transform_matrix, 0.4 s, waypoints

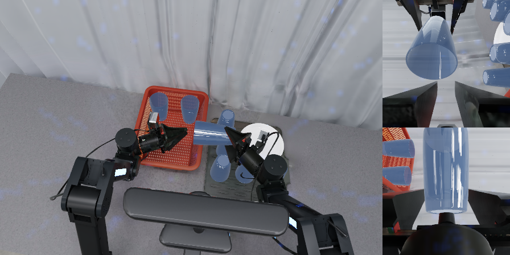R 421 -66 287, 73 68 -3, 2 2 100, 62. L 430 69 262, 43 -90 3, 2 -2 -100, 23. Camera 2 22 1048, 49 3 -87, 10 -100 2
right matrix: -0.683 0.022 0.730 0.421 0.731 0.022 0.683 -0.066 -0.001 1.000 -0.031 0.287; gripper: 0.062
left matrix: -0.904 0.017 0.426 0.430 -0.427 -0.021 -0.904 0.069 -0.006 -1.000 0.026 0.262; gripper: 0.023

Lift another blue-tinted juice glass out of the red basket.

right matrix: -0.683 0.030 0.729 0.356 0.650 0.479 0.590 -0.133 -0.332 0.877 -0.347 0.251; gripper: 0.021
left matrix: -0.868 0.107 0.486 0.491 -0.410 0.398 -0.821 0.094 -0.281 -0.911 -0.302 0.265
